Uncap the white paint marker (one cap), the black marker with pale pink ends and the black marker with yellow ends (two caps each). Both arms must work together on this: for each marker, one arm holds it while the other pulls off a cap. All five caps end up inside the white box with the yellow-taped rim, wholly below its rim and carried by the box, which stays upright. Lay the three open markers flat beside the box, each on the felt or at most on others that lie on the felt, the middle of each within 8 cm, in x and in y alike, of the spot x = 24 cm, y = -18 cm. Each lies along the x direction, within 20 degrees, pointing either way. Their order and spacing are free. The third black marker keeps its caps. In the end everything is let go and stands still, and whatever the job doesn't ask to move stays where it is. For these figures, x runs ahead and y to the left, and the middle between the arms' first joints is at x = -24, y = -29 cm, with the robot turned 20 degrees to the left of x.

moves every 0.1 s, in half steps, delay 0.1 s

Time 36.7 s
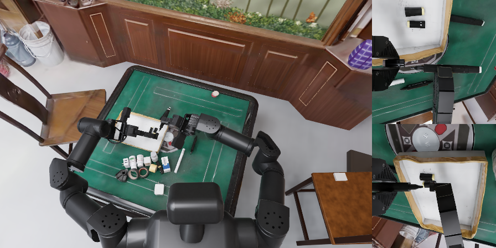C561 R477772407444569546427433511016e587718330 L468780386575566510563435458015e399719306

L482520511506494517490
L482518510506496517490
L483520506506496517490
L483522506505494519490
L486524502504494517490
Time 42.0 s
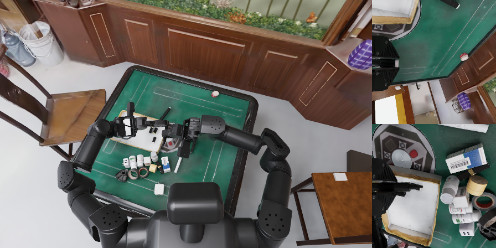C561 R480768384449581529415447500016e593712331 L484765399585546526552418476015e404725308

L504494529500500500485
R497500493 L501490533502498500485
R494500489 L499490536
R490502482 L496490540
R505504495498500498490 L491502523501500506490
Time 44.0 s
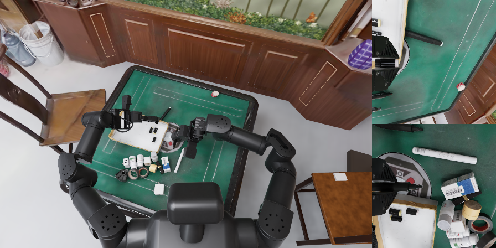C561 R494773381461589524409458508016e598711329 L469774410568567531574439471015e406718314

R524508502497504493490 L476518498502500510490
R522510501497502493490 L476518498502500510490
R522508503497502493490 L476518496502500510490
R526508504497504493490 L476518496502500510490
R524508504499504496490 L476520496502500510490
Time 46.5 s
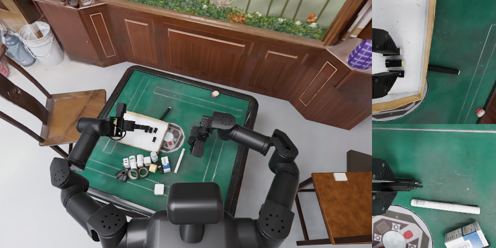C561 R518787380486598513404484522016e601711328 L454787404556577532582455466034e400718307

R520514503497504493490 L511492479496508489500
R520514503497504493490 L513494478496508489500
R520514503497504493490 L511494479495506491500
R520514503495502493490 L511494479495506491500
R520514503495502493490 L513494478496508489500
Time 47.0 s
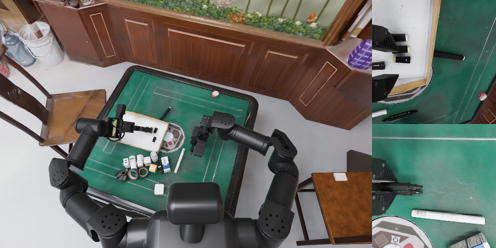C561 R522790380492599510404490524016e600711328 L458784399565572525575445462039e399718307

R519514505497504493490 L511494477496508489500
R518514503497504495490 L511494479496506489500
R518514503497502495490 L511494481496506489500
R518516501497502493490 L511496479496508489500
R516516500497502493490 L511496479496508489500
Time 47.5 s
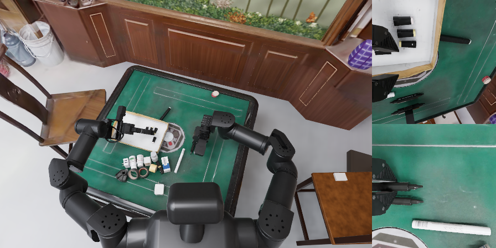C561 R526793380497600507404495526016e599711329 L462782393574564518565436459039e399718307

R516518502497504493490 L513494480496506489500
R514516502 L513492482496506489500
R512514502 L513494480494508489500
R510514503498502498490 L513494480494508489500
R510514501 L513492480496508489500
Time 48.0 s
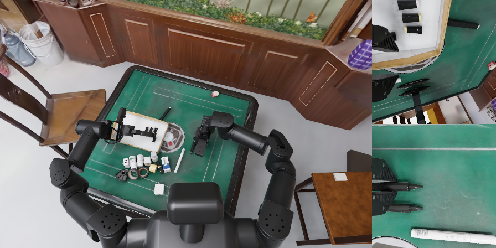C561 R528797380500600505404499528016e598712329 L466779388582556510555427458039e399719307

R506508501 L506498489497504493500
R504504501500500498514 L505496493497504493500
R504502503500500498513 L508490489495506491500
R504500503500500498511 L507492491497504493500
R504488503500500500505 L505488491497504495500
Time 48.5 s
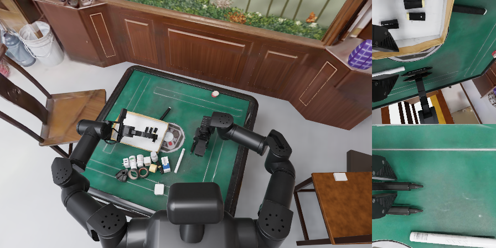C561 R529798380501600504404500528025e597713329 L468777385587550504547422458039e400719308

R504476503 L508482487497504493500
R501468504 L508480489499504494500
R501468504 L508478487497504491500
R501468504502502500522 L508476487497504491500
R501468504502502500522 L508476489497504493500
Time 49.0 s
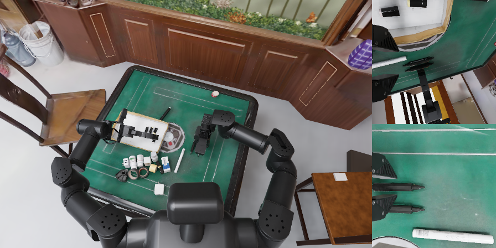C561 R529793380501600504404500528030e598711329 L470772382590544499540418458039e400718308

R501480504500500500517 L505486495
R501492504500500500506 L502494498
R502498502
hold
hold
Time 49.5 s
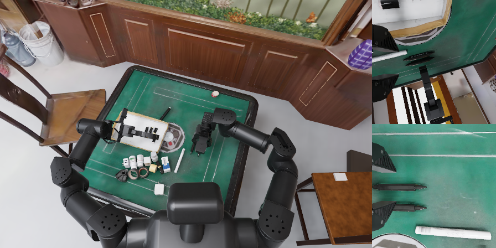C561 R529790380501600504404500528050e598709330 L471770381591542498538417459039e400718308

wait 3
R484498496e493498503
R446494480500502502500e474498510
R402492453497502504500e455496518
R379490431496502501500e440494521
R384492422494500499500e434492521
R408494426e445492516
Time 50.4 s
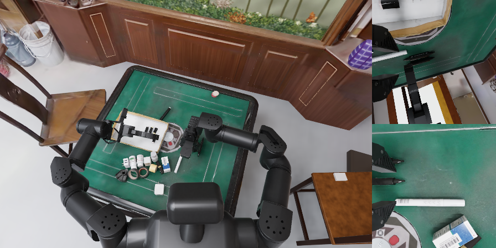C561 R510788371500600502405499532050e590708333 L471770381591542498538417459039e400718308

R447498450498500500500e466494509
R479500477e485496504
R497502495
hold
hold
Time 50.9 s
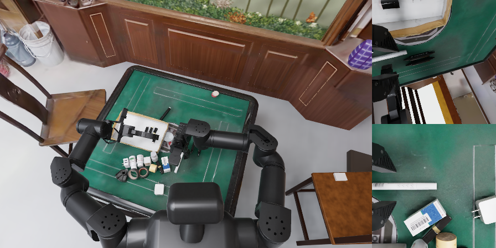C561 R500787362500600500405500532050e584708335 L471770381591542498538417459039e400718308

hold
R500528500498500500486
R500554500498500500486
R505560497498500498490
R503550494
R501534496
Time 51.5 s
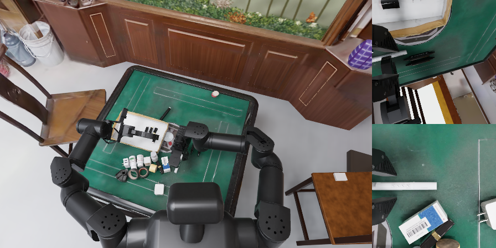C561 R500796363500600500405500532037e582710334 L471770381591542498538417459039e400718308

R503524496
R500512498500498500464
R500506498500498500464
R500502498500500500474
R500502498500500500487
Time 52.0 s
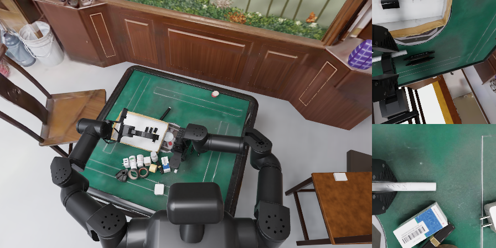C561 R500799362500600500405500532014e581712334 L471770381591542498538417459039e400718308

R500492498500500500487
R500482498500500500487
R504460513503506505490
R508444526507510509490
R508448544510518514490
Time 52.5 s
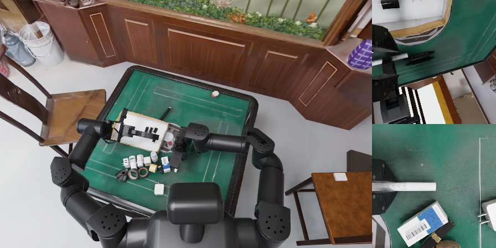C561 R501795363498600501406498534014e584711334 L471770381591542498538417459039e400718308

R502460555513522520490
R493468560515524520490
R485474558515526520490
R470474552513524520490
R466476550511522520490
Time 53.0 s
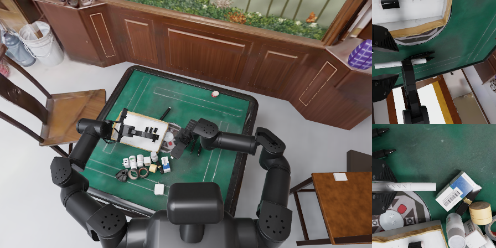C561 R499785378483597516417477551014e591710332 L471770381591542498538417459039e400718308

R476484527506512511490
R482482526507514509490
R474470537510518516490
R476452539510516516490
R486444536508516513490
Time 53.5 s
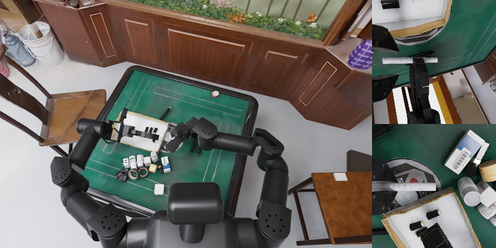C561 R493779387474593527430463560014e589712332 L471770381591542498538417459039e400718308

R492460523507508509490
R497484508
hold
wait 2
L509504497496502499500
L519506495492504497500
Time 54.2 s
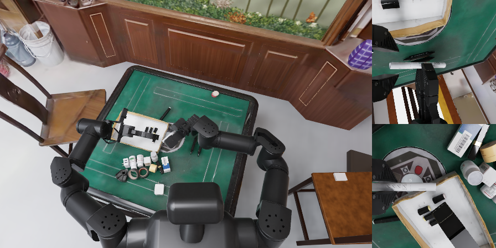C561 R491773391471590531435457563014e590711332 L472770381591542497537417459039e400718308

L526510492492506497500
L523512493494504499500
L523512495494502499500
L525512496494502499500
L525514494496502499486
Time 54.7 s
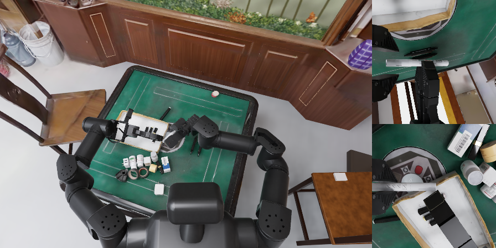C561 R491773391471590531435457562014e590711332 L477771379591540492534414463039e404719311

L525514496498502500486
L515508496498500500464
L506502499500500500470
L493502491500500500481
L484502483500500500487
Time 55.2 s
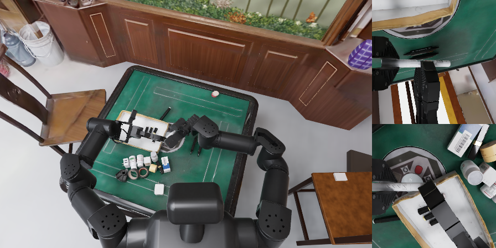C561 R491773391471590531435457562014e590711332 L481773378591540491534413464014e405721312

L481504479500500500487
R507502507 L479504477498500500487
R512504512 L478506474
R518504515500506498490 L476506474
R509504505 L481504477
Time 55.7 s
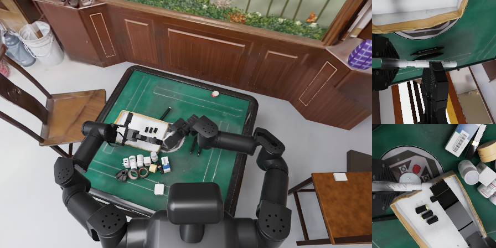C561 R490773390470590531434457562014e590711332 L476773374591540491534413464014e401720308

R504502503 L481502479
R509502493498498498490 L484502487502502502490
R518504489499496496490 L486502498503500505490
R524504489497494495490 L487502506505500505490
R524504487497494495490 L486502510505500505490
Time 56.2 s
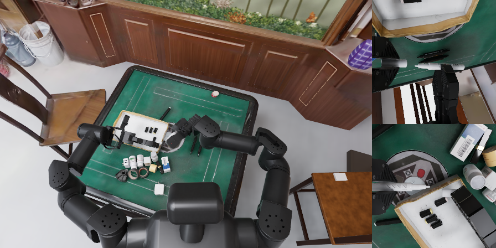C561 R494774390472591530433459562014e592711332 L472774371590542492536415463014e397719304

R526502490498496498490 L488502510505500505490
R524504487496494497490 L486504512505500507490
R524506487497494495490 L486504512505500507490
R524506489497494495490 L488504512505500507490
R524506489497492495490 L488506512505500507490
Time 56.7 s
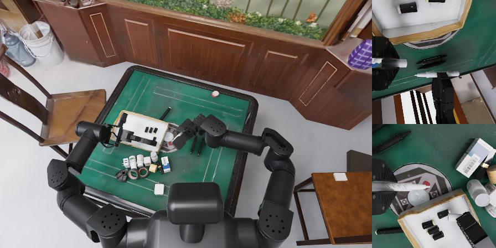C561 R501775388474593527429463560014e597709330 L468774374588547494541419458014e397718305

R524506489497494495490 L488506512505500507490
R526506490497494495490 L490506513505500507490
R524508489496494497490 L490506513505500507490
R524508489497494495490 L490508513505500507490
R524508489497494495490 L490508513505500507490
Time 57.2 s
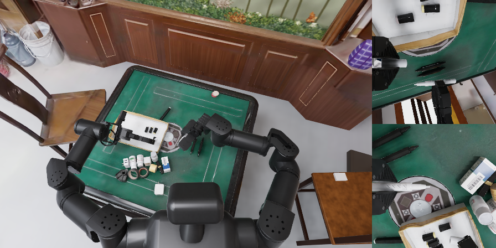C561 R508776386477594523425467557014e601708329 L465775377585552496545423455014e397717305

R524508489497492495490 L490508513505500507490
R526508490497492495490 L490508513507500507490
R524510491497494495490 L490508513507500507490
R524510491495494495490 L488508512505500507490
R524510491495494495490 L488508512505498509490
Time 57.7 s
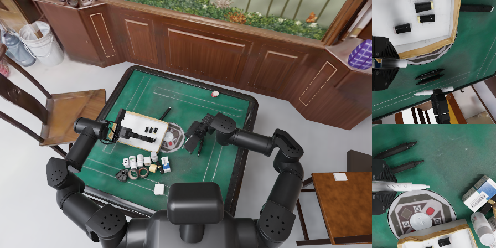C561 R514779384479596519420472553014e604707327 L463777380582558499550429451014e397716306

R525510494497494495490 L490508513505498507490
R526512492497492495490 L490506511505500507490
R526512492495492493490 L488508510505500507490
R525512494495494493490 L490510511505500507490
R521512493497494495490 L488512510505500507490
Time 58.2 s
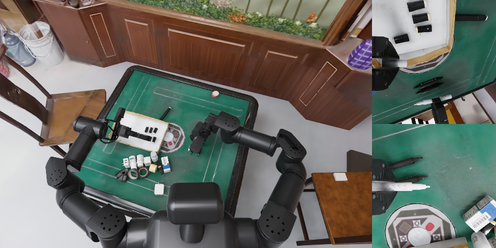C561 R521781382484598515415478549014e606706327 L460779383578563503555434448014e397715306

R523514493497492495490 L490510511505500507490
R523514493495492495490 L490512511505500507490
R525514496495494493490 L490512511505500507490
R523514493497494493490 L490512511505500507490
R521514493497492495490 L490512511505500507490
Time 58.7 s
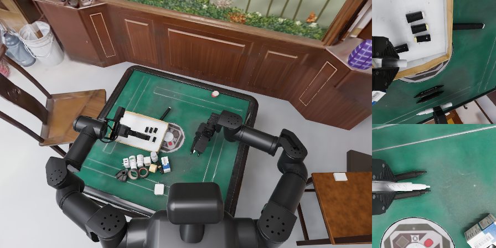C561 R527785381488599510412484544014e607706326 L457781386574567506559440445014e397715306

R523516493495492495490 L490512511505500509490
R523516495495492493490 L491512509505500507490
R521518495495492493490 L493512509505500507490
R517518494495492495490 L491516507505500507490
R519518495497492495490 L493516507505502507490
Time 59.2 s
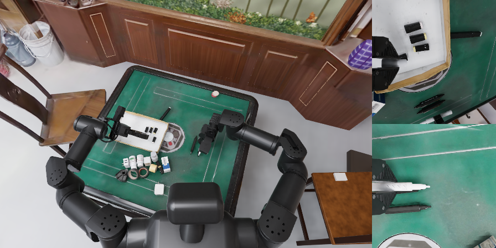C561 R533789380492600506408491538014e607706326 L455784389570571510563447443014e397715306

R519518495497492493490 L491516507505500507490
R519520495495492493490 L493516507505500507490
R517522496495494495490 L493516505503500505490
R515522496497494495490 L493518505503500505490
R511522496497494495490 L493520505503500507490
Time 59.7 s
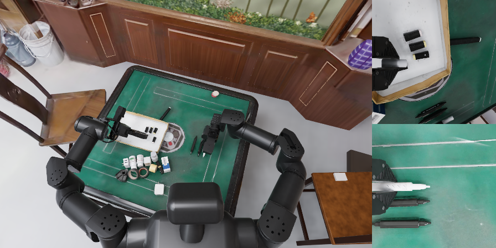C561 R538794380497600502406497533014e606706327 L452787391566574513565453441014e397716306

R509522493497494495490 L495520503
R507520495496496497490 L498518502502500502490
R503520494 L498522500502500502490
R499512496498498500515 L498514500502500502517
R499506496498498500515 L498508500500500502517
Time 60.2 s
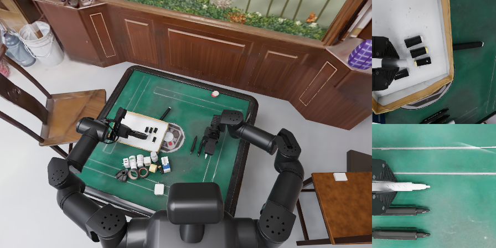C561 R540798379500600501405500530015e604707328 L451791392564576515567456440014e397717306

R497490495500498500512 L500492500500500502514
R499478496500498500505 L500480498500500500506
R496470499 L502470500
R496468501 L500470502
R494468499 L502470502500502500510
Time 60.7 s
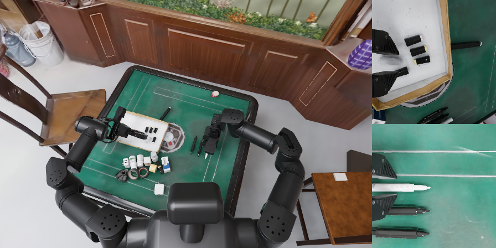C561 R541794379501600500404501529027e605706328 L451787392563576515567456440029e397715305

R496470499 L502470500500502500510
R496470499500500502523 L500472500500500500524
R496470497500500502523 L500472500500500500519
R496480499500500500517 L500482502500500500513
R496492499500500500506 L502492500500500500505
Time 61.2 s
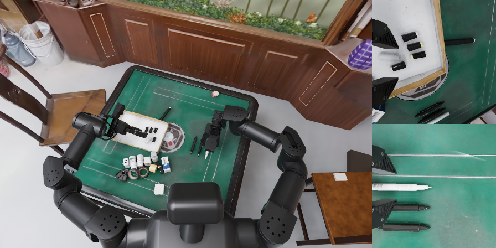C561 R540787379500600500404500529046e606703327 L451780392563576514567456440052e396713305

R496498497
R496500497
R496500497
R496498497
hold
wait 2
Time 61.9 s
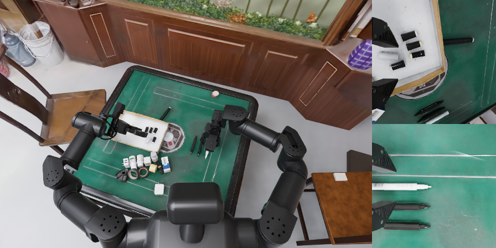C561 R540787379500600500404500529049e606703327 L451780392563576514567456440055e396712306

hold
hold
hold
hold
hold
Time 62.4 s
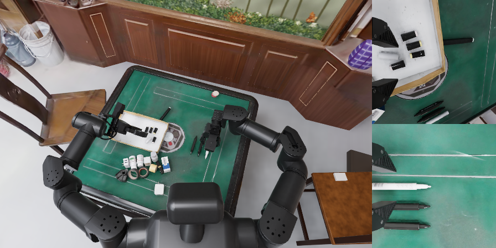C561 R540787379500600500404500529049e606703327 L451780392563576514567456440055e396712306

hold
hold
hold
hold
hold
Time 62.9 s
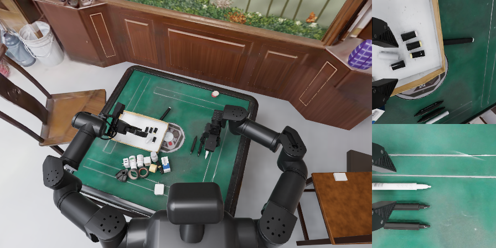C561 R540787379500600500404500529049e606703327 L451780392563576514567456440055e396712306

done
